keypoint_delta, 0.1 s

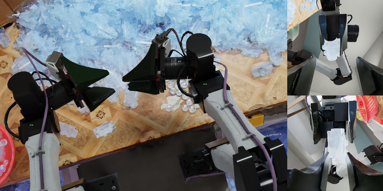R -36 830 187, -99 13 0, 12 91 -40, 32. L -94 826 184, 84 12 53, -9 -93 36, 77. Camera 1058, 0 98 18, 100 0 0

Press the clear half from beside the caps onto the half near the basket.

R500500500501509496499491504 L500502501502503496502494498
